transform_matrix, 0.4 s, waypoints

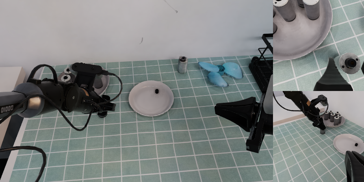R 298 -122 193, 50 81 -32, 85 -53 -1, 0. L 439 167 54, 54 -16 -82, -29 -96 0, 43. Camera 18 36 566, 67 3 -74, -1 -100 -5
right matrix: 0.174 0.850 0.497 0.298 0.268 -0.526 0.807 -0.122 0.947 -0.007 -0.320 0.193; gripper: 0.000
left matrix: 0.788 -0.291 0.542 0.439 -0.242 -0.957 -0.162 0.167 0.566 -0.003 -0.825 0.054; gripper: 0.043

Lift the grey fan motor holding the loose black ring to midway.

right matrix: 0.174 0.850 0.497 0.298 0.269 -0.526 0.807 -0.122 0.947 -0.007 -0.320 0.193
left matrix: 0.616 -0.290 0.732 0.441 -0.184 -0.957 -0.224 0.166 0.766 0.003 -0.643 0.036; gripper: 0.044
